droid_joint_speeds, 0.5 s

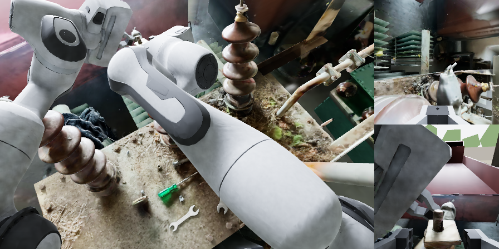R joints 7 11 23 -103 61 176 -20, 676 19 504, 74 53 -42, 57 -82 -4, 50. L joints -10 21 2 -82 -51 124 33, 728 71 475, 33 -69 -65, 28 -58 76, 0. Camera 211 -71 953, 41 -2 -91, -10 -100 -2

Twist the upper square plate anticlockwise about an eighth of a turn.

[-0.01, 0.00, 0.01, 0.00, -0.04, 0.01, 0.04, 0.58, 0.00, 0.02, 0.00, 0.03, 0.00, -0.02, 0.00, 1.00]
